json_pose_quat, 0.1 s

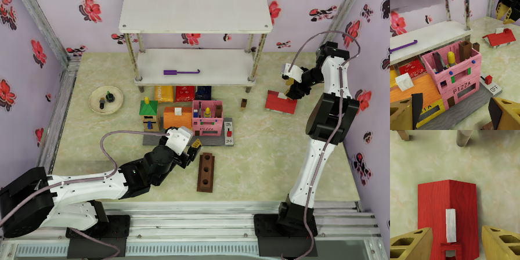R 493 -374 106, 25 44 -86, 95 -28 13, 42. L 240 13 191, 82 -50 -27, -54 -84 -10, 61. Camera -166 -4 952, 49 -1 -87, -1 -100 0
{"right": {"position": [0.493, -0.374, 0.106], "rotation": [0.101, -0.761, -0.594, -0.242], "gripper": 0.042}, "left": {"position": [0.240, 0.013, 0.191], "rotation": [0.133, 0.754, -0.254, 0.591], "gripper": 0.061}}

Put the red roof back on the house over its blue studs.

{"right": {"position": [0.495, -0.370, 0.090], "rotation": [0.131, -0.772, -0.587, -0.204]}, "left": {"gripper": 0.060}}
